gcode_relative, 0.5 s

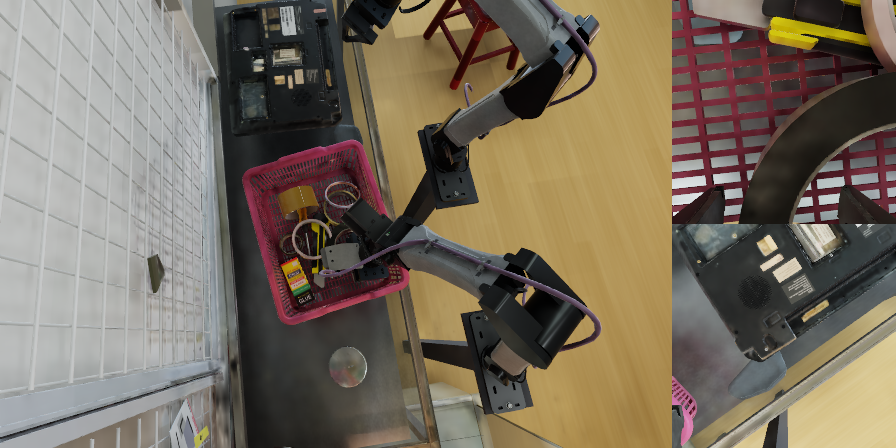R 193 -426 310, 39 -28 -88, -59 -81 -1, 90. L 258 -18 29, 33 2 -94, 3 -100 -1, 44. Camera 324 130 928, -4 -27 -96, -99 16 0

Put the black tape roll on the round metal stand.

T2 G91 G1 X0.0 Y-0.2 Z0.4 A0.0 B-0.2 C0.0 S0.0
